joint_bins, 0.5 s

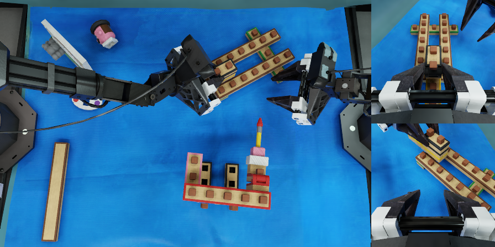R joints -21 -21 76 -14 -19 9, 87 -202 65, 21 77 -60, 96 -27 0, 47. L joints 5 22 21 -69 -23 53, 122 -63 77, 44 -74 -51, -86 -51 0, 30. Camera -163 15 770, 23 -1 -97, 0 -100 1

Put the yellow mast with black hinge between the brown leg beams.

128 128 128 128 128 128 192 128 124 126 123 130 132 0
